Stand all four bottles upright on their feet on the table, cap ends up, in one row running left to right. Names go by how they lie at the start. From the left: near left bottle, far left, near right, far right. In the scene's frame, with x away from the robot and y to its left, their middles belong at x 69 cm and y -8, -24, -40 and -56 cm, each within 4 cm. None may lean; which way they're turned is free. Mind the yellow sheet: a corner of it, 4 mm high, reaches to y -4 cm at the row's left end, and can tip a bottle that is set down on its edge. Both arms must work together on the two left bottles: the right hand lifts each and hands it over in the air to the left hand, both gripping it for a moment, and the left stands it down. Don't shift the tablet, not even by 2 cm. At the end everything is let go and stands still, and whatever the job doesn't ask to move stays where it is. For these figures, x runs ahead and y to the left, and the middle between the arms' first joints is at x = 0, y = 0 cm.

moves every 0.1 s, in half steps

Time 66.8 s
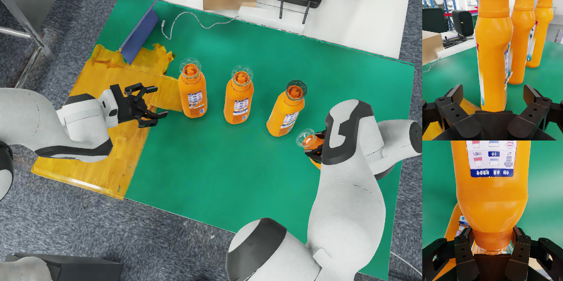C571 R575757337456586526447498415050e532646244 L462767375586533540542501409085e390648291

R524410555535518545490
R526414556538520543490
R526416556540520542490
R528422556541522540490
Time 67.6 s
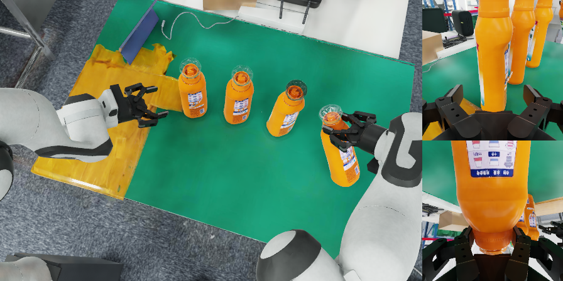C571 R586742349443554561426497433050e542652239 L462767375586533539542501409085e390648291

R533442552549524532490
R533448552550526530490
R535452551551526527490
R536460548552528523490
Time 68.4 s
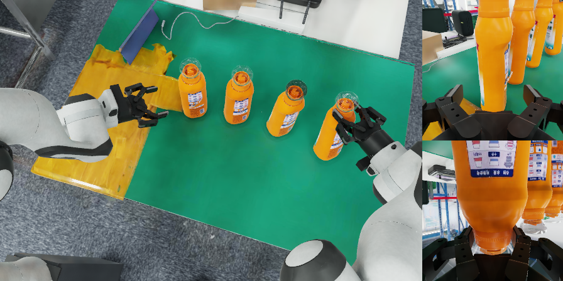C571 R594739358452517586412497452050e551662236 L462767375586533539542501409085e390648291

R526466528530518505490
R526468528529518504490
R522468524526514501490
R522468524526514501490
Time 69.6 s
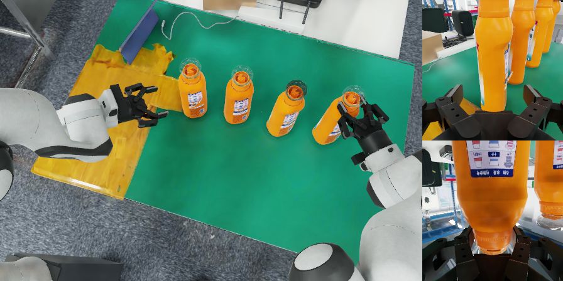C571 R598737363461501592408499461050e555667235 L462767375586533539542501409085e390648291

R506482504507504497490
R501492502
hold
R496502500
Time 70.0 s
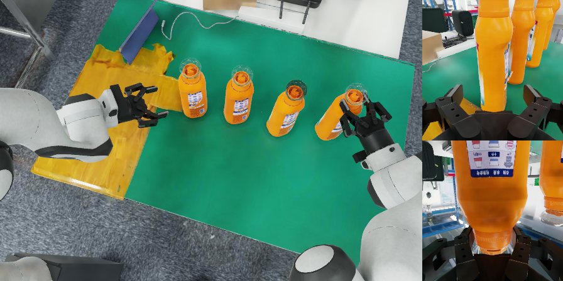C571 R599735363463499593407501463050e555667234 L462768375586533539542501409085e390648291

R496504500
R497504499
R497504497
R497504499
R497502499
hold
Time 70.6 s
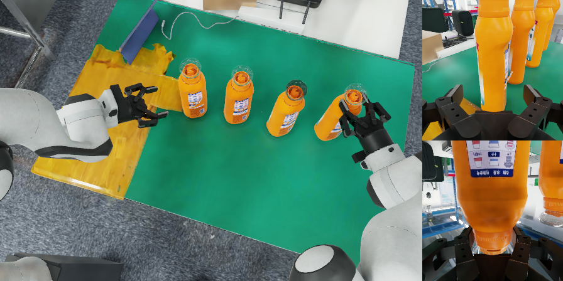C571 R599735363463499593407501463050e555667234 L462768375586533539542501409085e390648291

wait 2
R500512500
R500526500498498501490
R500534500
R501540502
R503536501
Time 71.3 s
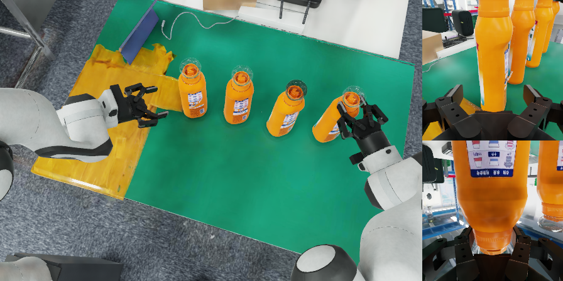C571 R598739363463499593407500463050e556668234 L462768375586533539542501409085e390648291

R503530503
R504520505
R505512507
R507506506
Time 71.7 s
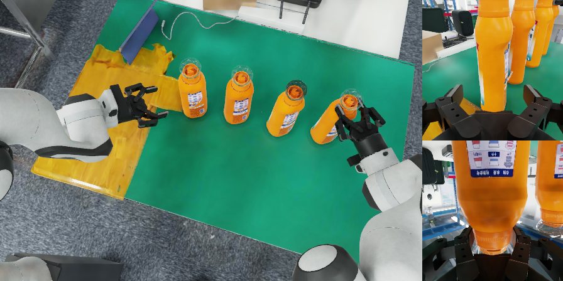C571 R598742363463499593407499463050e557670234 L462768375586533539542501409085e390648291

R507504506
R505504507
R501504504
R500504500498498501535
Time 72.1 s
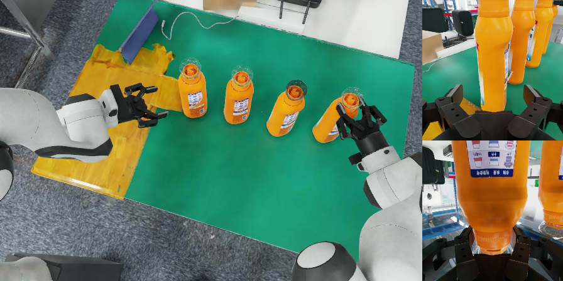C571 R599742364463500593407501463050e557670236 L462768375586533539542501409085e390648291

R499502496498498501535
R500500494499498503535
R500498494499498503526
R506496476499498503517
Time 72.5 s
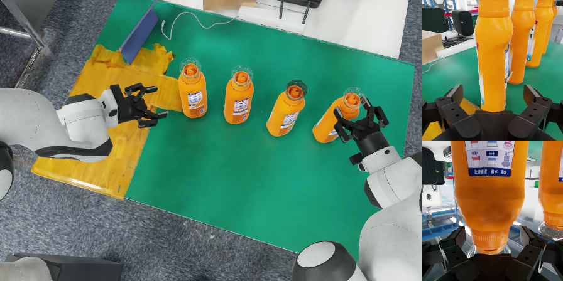C571 R599742364463500593407502463081e557671235 L462768375586533539542501409085e390648291

R511496461499500503507
R522490436
R529482414
R529476403
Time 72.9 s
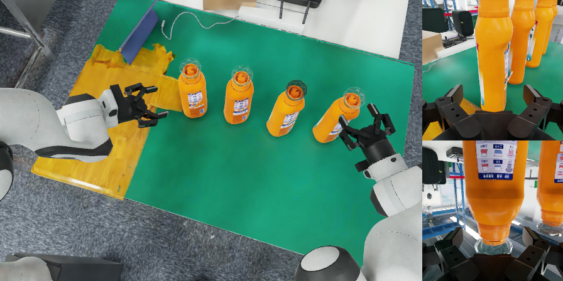C571 R604742357463500593407502463084e558670233 L462767375586533539542501409085e390648291

R524444401
R514416404495498504500
R501408425495498504500
R491412443494498502500
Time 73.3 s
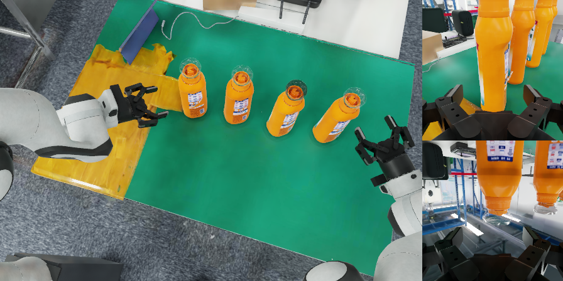C571 R610733345463498593407502463084e557666226 L462768375586533539542501409085e390648291

R479442463493498503500
R473470476493498503500
R472490483495498504500
R475500484
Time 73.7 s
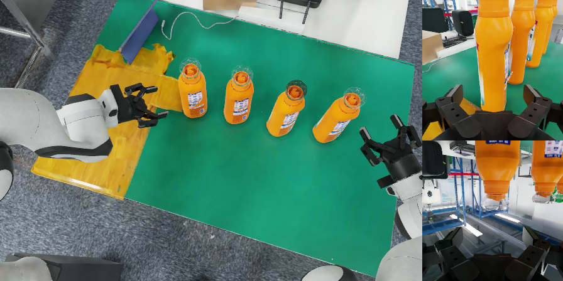C571 R610728343462500593407502462084e554661225 L462768375586533539542501409085e390648291

R479502485
R484498487
R491492488
R495490493
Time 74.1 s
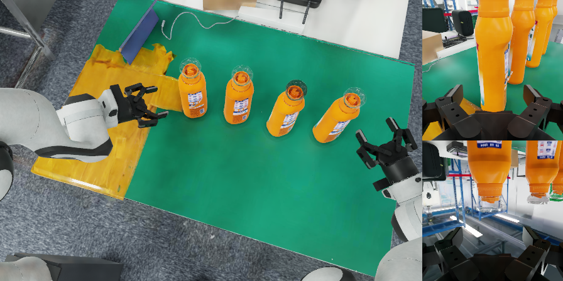C571 R608728342462500592408500462084e553660224 L462768375586533539542501409085e390648291

R499492498
R501496502
R501500504
R504502505
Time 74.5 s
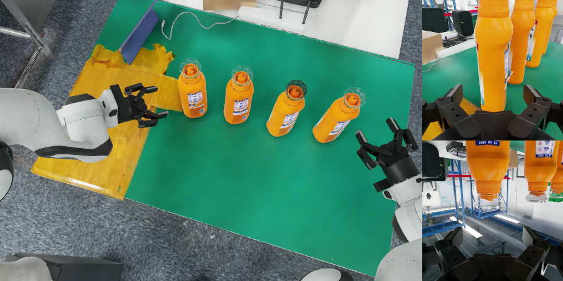C571 R607727341462501592408500462084e553658224 L462768375586533539542501409085e390648291

R504502505
R504502505
R504502505
R504502505
R504502505
R504502505
R504502505
R504502505
R503500503
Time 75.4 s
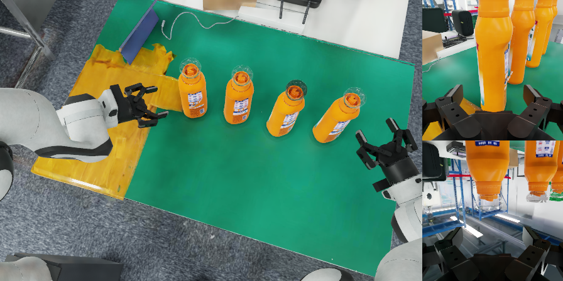C571 R607728341462500592408499462084e553658224 L462768375586533539542501409085e390648291

R503500503
R503498503
R503498503
R503498503
hold
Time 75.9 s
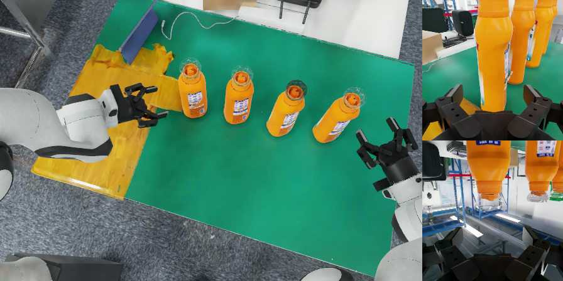C571 R607727341462500592408500462084e553659224 L462768375586533539542501409085e390648291

hold
hold
hold
hold
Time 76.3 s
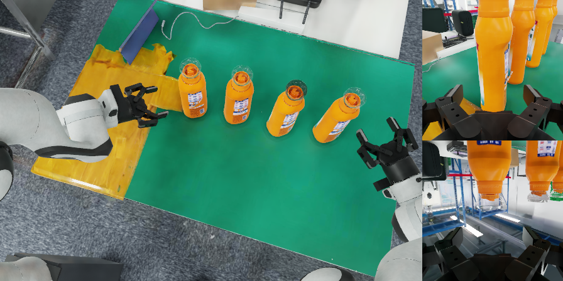C571 R608727342462500592408500462084e553659224 L462768375586533539542501409085e390648291

hold
hold
hold
hold
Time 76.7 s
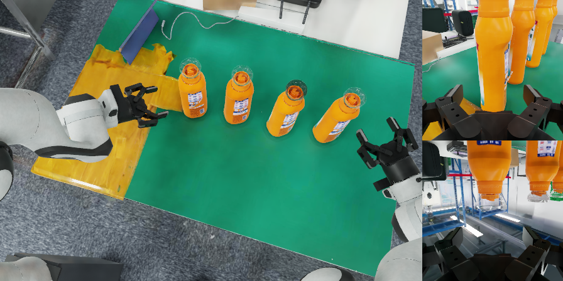C571 R608727342462500592408500462084e553659224 L462768375586533539542501409085e390648291

hold
hold
hold
hold
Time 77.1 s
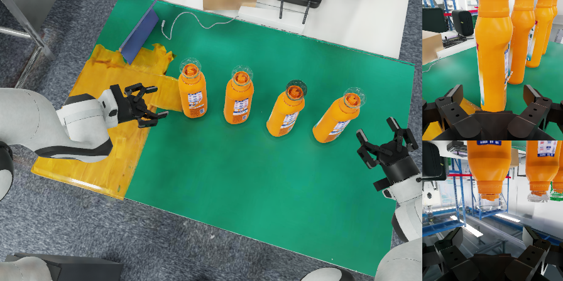C571 R608727342462500592408500462084e553659224 L462768375586533539542501409085e390648291

done
